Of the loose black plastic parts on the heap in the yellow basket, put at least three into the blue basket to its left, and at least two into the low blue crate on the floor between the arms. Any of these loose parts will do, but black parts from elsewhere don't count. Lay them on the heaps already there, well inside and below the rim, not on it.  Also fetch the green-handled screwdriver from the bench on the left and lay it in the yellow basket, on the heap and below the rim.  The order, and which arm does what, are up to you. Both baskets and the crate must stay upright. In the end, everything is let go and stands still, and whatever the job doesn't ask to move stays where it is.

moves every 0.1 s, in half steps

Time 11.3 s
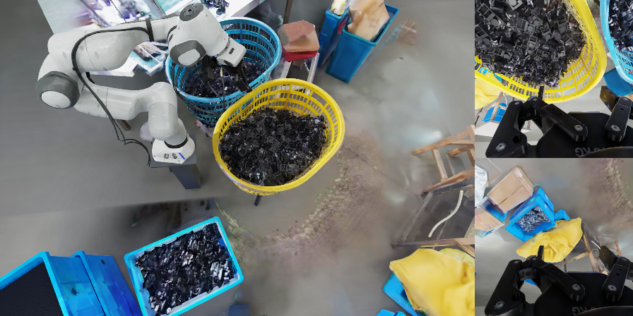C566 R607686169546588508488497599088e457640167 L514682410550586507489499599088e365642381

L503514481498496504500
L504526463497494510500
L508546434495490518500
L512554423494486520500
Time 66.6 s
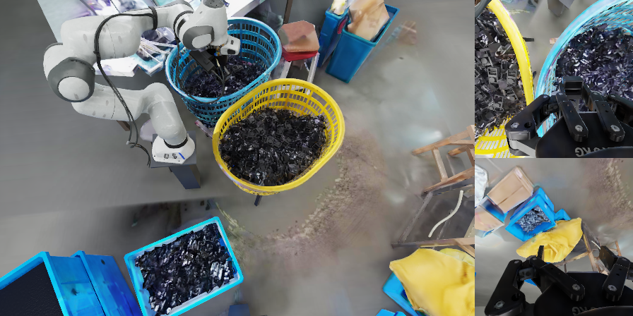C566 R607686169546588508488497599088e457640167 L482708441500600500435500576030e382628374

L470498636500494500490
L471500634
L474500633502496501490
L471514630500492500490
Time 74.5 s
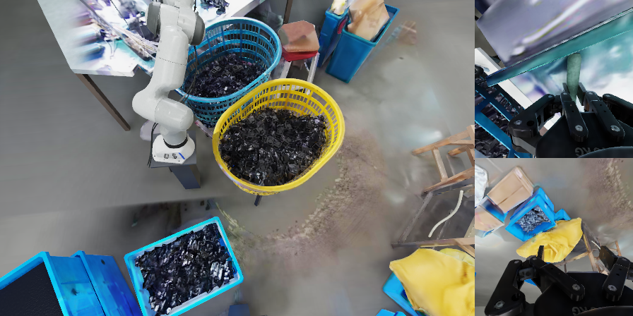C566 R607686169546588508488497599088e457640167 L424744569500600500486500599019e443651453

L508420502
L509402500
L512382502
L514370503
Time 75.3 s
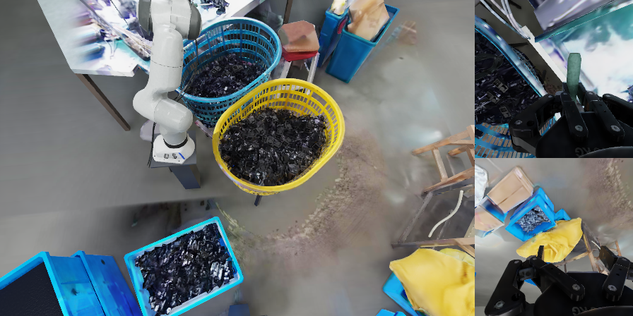C566 R607686169546588508488497599088e457640167 L439704559501600498483502599019e443637441

L590506392495490497490
L587504397496492498490
L581502400498492499490
L583502404497492501490
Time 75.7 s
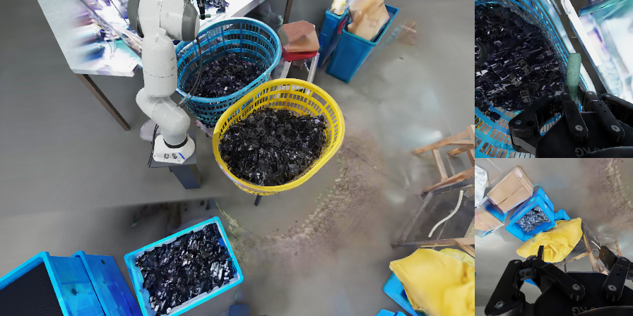C566 R607686169546588508488497599088e457640167 L458705538503600495477506597019e443624423

L586504399498492499490
L585504401498492499490
L586504399498490499490
L588504400496490498490
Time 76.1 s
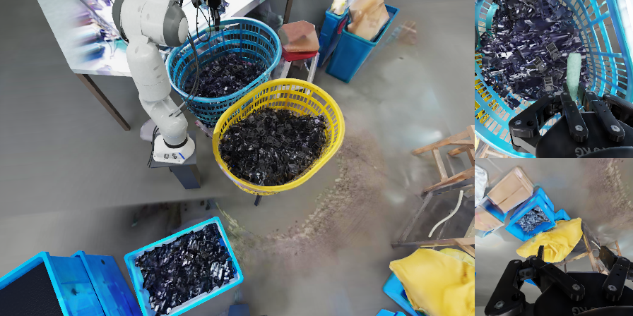C566 R607686169546588508488497599088e457640167 L477705517504600492471508595019e437617409

L586502403496492498490
L583502404498492499490
L583502404498492499490
L588504400496492498490
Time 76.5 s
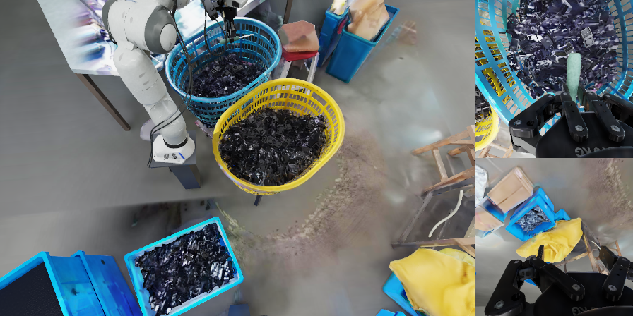C566 R607686169546588508488497599088e457640167 L495706496506599490466512593019e432615401

L590504401496492498490
L589500402496492498490
L589500402496490498490
L585502405496490498490
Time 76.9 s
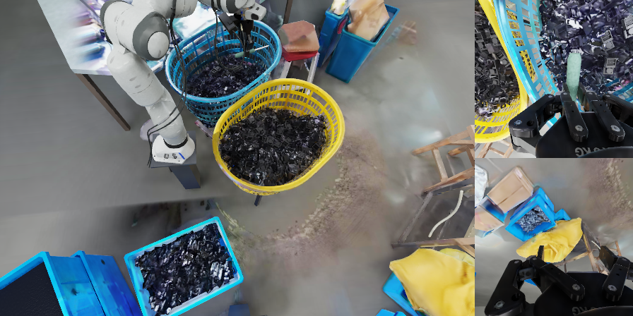C566 R607686169546588508488497599088e457640167 L514706475508599487460515590019e430614397

L585504405496492498490
L589502402496492498490
L592500400496492498490
L592502402497490496490
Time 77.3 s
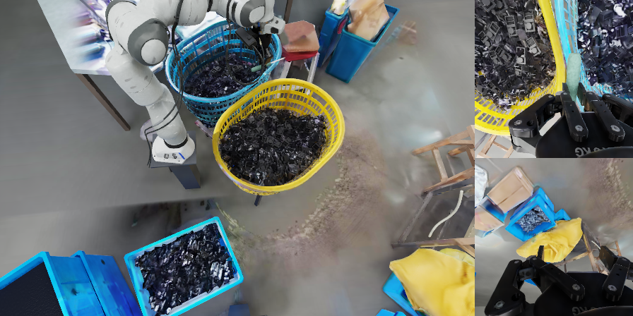C566 R607686169546588508488497599088e457640167 L533706454510598485455518588019e432614394

L587504406496490498490
L586504408496492498490
L591502406496492498490
L594502405496490498490
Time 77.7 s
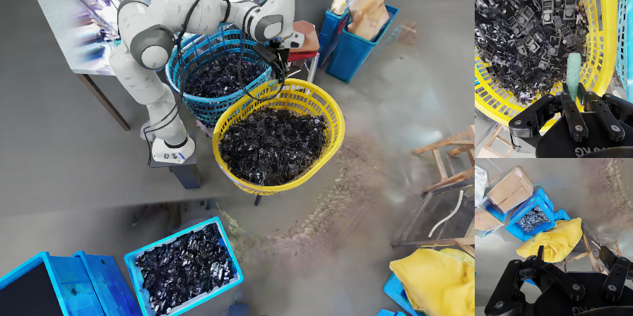C566 R607686169546588508488497599088e457640167 L551707434512598483450521584019e438615393

L592520404495488497490
L591532406493486496490
L579560420495488497490
L569576430496492498490
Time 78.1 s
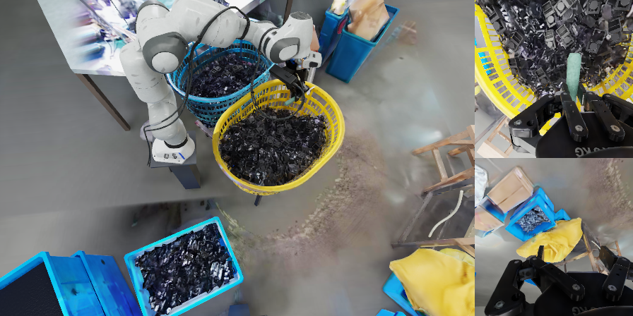C566 R607686169546588508488497599088e457640167 L568716415515597480443525579019e449617393

L553604447496492498490
L542618459496492498490
L525620479496492498490
L516608488497492496490
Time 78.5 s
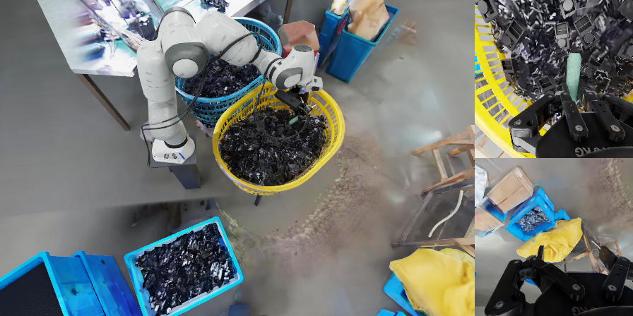C566 R607686169546588508488497599088e457640167 L576740407517596479439527574019e462622394

L509586496497494496490
L506572497
L506546497498498499490
L505530498
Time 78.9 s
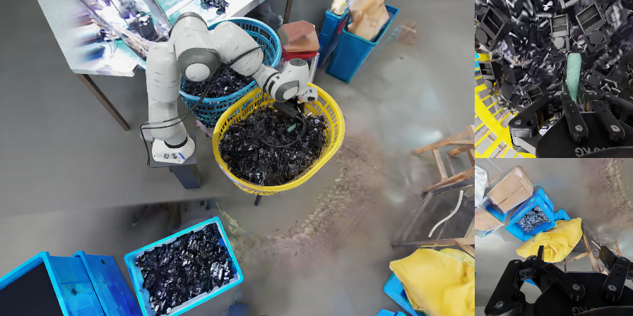C566 R607686169546588508488497599088e457640167 L576753407518596478437528572019e469626395

L504510500
L503504499
hold
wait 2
L502506501
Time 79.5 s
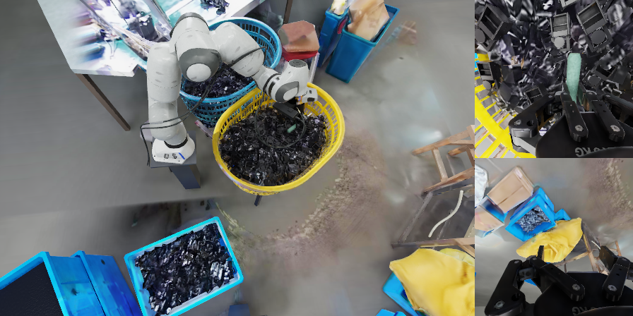C566 R607686169546588508488497599088e457640167 L576754407519596478437529572019e470626395

L502512501
L502514501
L503512499
L503512499
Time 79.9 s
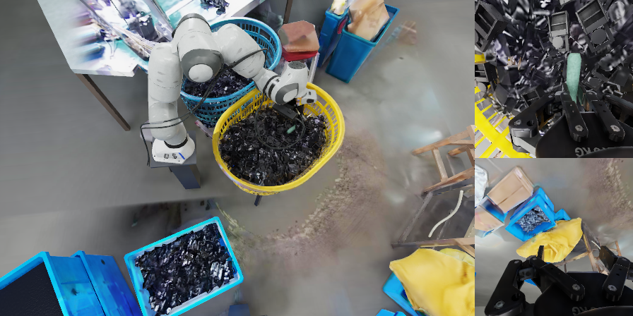C566 R607686169546588508488497599088e457640167 L576757407519596478437529572019e471627395

L502510501
L502512501
L502512501
L503512499
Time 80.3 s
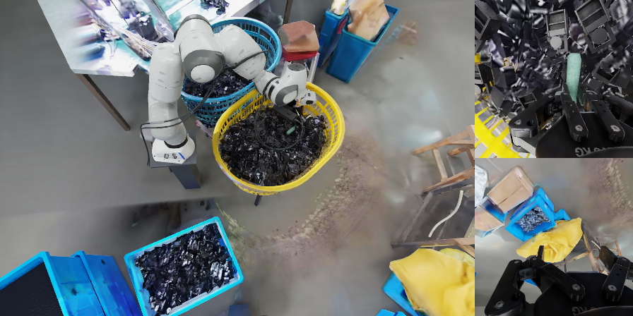C566 R607686169546588508488497599088e457640167 L576760407518596478437529572019e473628396

L503512499
L503512499
L500512500
L500514500
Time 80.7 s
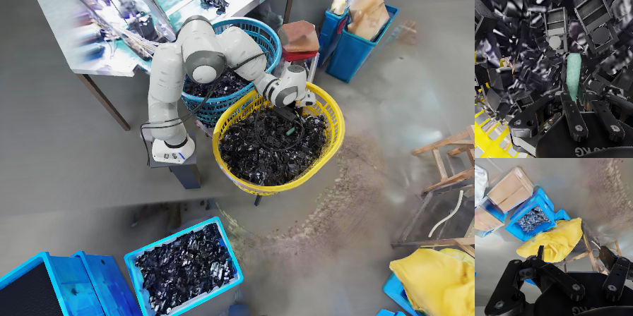C566 R607686169546588508488497599088e457640167 L577761407519596478437529572019e474629396

L500500500
hold
hold
hold
L500500500500500500517
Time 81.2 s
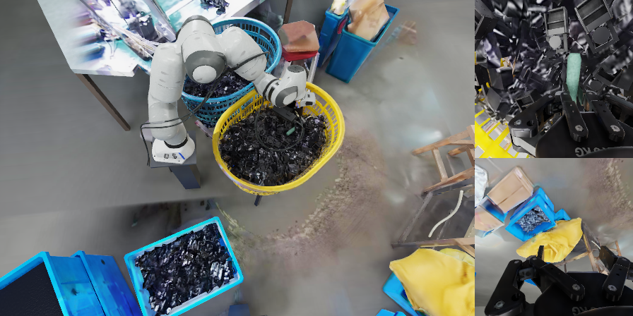C566 R607686169546588508488497599088e457640167 L577761407519596478437529572019e474629396

L500500500500500500517
L495480504500500500517
L491462509500500500511
L486434513
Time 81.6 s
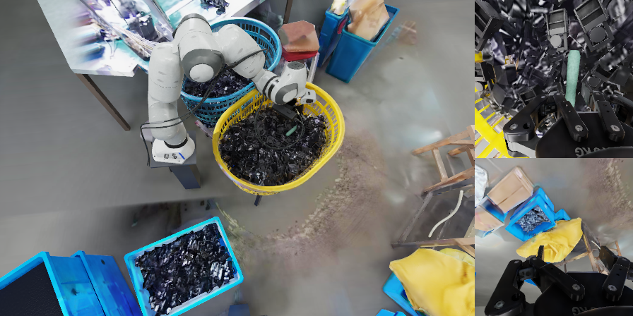C566 R607686169546588508488497599088e457640167 L576756408519596478437529572036e470627396

L483422514
L486406513499500502513
L485398510499500502513
L488396509502500501521
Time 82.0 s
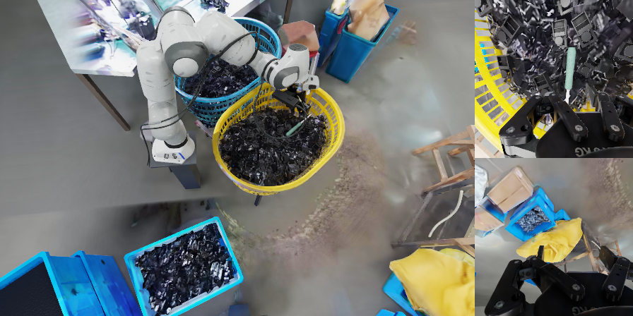C566 R607686169546588508488497599088e457640167 L574736410519596478437529572048e460621394

L490404506502500501512
L493422505499500502517
L494436506499500502509
L497454505500500500510
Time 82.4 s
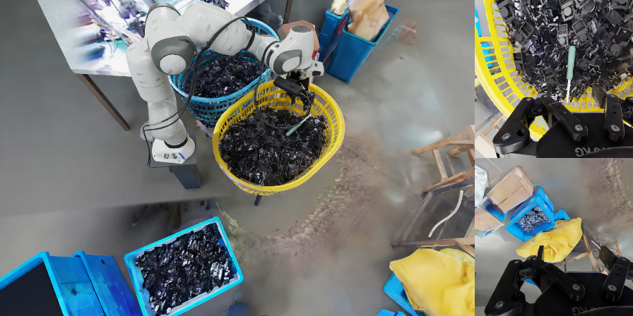C566 R607686169546588508488497599088e457640167 L573721411519596478437529572066e452618393

L497462501
L496482500
L496494503
hold
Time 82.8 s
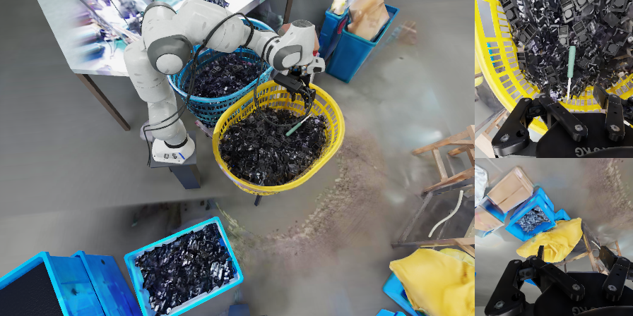C566 R607686169546588508488497599088e457640167 L573717411519596478437529572070e450617393

hold
hold
hold
hold
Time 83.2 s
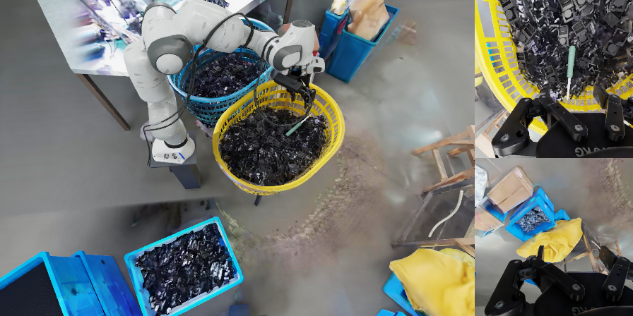C566 R607686169546588508488497599088e457640167 L572717412519596478437529572070e450617393

hold
hold
hold
hold
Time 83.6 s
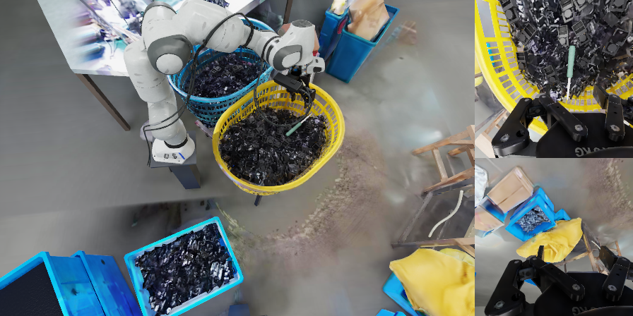C566 R607686169546588508488497599088e457640167 L572717412519596478437529572070e450617393

hold
hold
hold
hold
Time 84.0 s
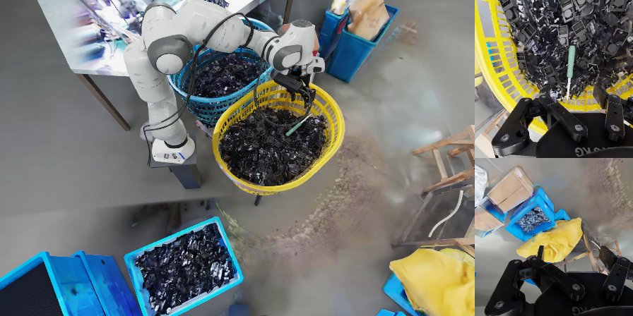C566 R607686169546588508488497599088e457640167 L572717412519596478437529572070e450617393

done
